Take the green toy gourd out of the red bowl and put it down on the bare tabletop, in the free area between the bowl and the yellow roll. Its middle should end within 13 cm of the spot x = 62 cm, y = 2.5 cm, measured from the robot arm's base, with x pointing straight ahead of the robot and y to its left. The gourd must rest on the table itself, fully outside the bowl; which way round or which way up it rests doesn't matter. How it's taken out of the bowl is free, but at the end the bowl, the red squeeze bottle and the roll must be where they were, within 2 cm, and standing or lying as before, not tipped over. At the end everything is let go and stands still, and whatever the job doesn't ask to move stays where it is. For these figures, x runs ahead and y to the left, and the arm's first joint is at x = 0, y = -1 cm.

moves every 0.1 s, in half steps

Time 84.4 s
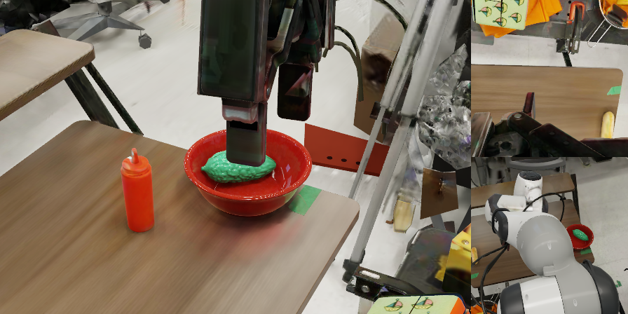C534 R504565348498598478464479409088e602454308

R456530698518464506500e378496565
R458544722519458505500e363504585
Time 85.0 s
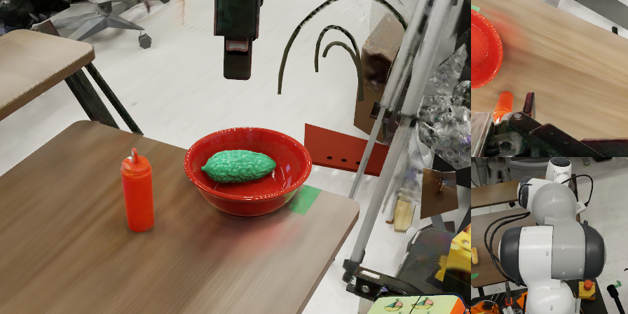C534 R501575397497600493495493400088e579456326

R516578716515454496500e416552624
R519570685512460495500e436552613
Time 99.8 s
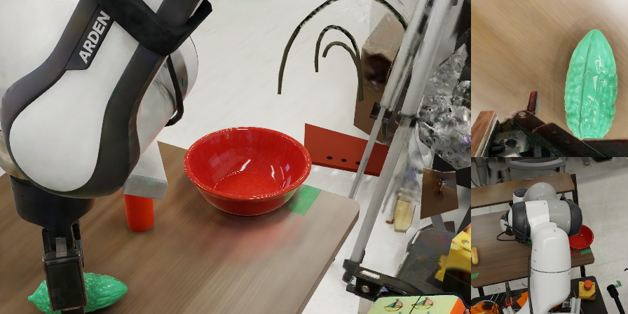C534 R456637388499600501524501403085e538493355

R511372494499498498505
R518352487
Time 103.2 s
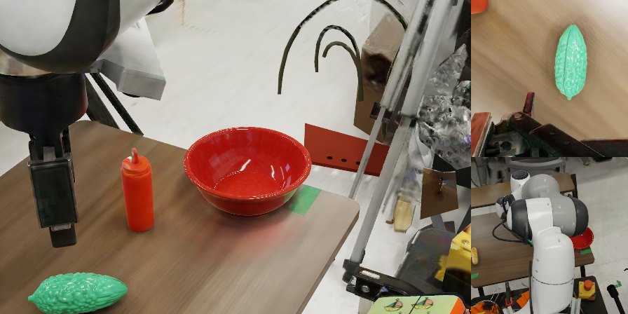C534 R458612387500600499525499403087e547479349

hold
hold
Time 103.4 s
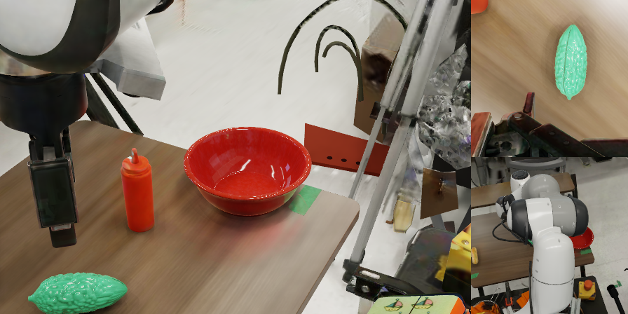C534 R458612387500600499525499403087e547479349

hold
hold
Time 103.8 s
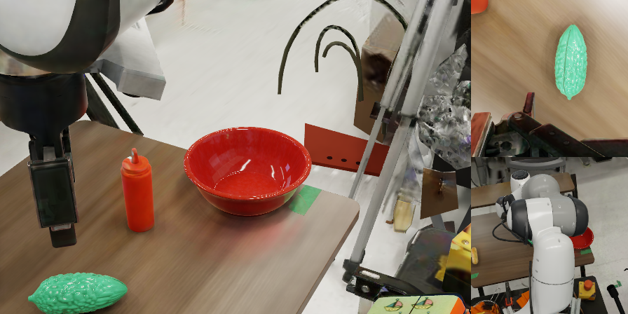C534 R458612387500600499525499403087e547479349

done
